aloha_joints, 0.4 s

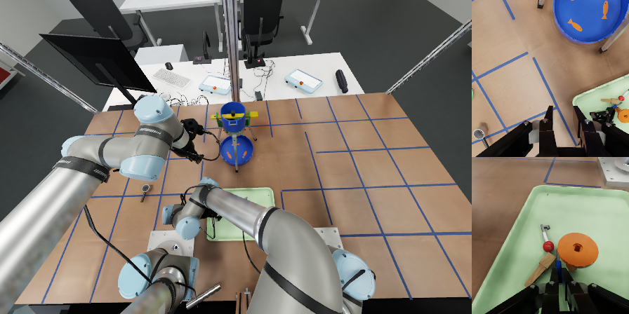R joints 151 -51 89 -87 -118 153, 233 67 25, 12 -73 -68, -99 -16 -1, 8. L joints -97 -83 -107 -80 90 17, 418 190 272, 0 1 -100, -42 -91 -1, 29. Camera 182 -19 813, 41 4 -91, -2 -100 -5
[-1.698, -1.455, -1.861, -1.395, 1.579, 0.304, 0.33, 2.642, -0.891, 1.556, -1.521, -2.068, 2.666, 0.09]

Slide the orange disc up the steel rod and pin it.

[-1.698, -1.455, -1.861, -1.395, 1.579, 0.304, 0.33, 2.671, -0.901, 1.428, -1.416, -2.042, 2.638, 0.00]
